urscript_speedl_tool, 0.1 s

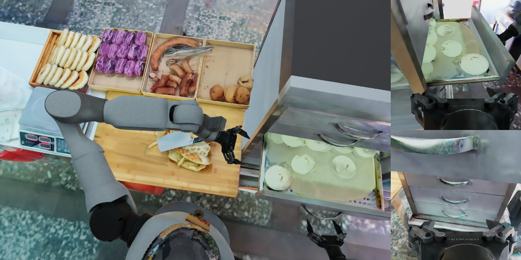R 517 1089 -6, 3 58 82, 100 -1 -3, 102. L 194 893 234, 75 63 -21, -27 0 -96, 101. Camera 1254, 0 94 34, 100 0 0

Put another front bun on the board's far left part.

speedl(in_tool([0.000, 0.000, 0.000, 0.00, 0.00, 0.00]), a=5) # right
rq_move(0) # right
speedl(in_tool([0.060, 0.044, 0.120, -0.15, -0.03, 0.12]), a=5) # left
rq_move(0) # left
